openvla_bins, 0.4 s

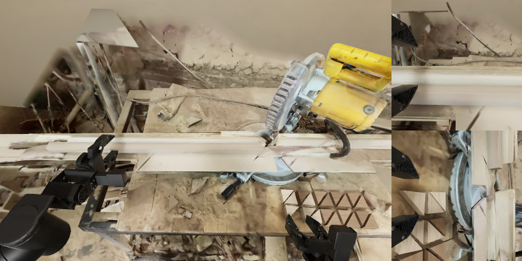R 348 296 632, 5 -26 96, 100 5 -4, 58. L -303 51 691, 10 -44 89, 0 90 44, 61. Camera 749, 0 -64 -77

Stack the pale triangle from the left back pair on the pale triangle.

135 128 128 130 130 130 137 128 128 128 128 128 128 147
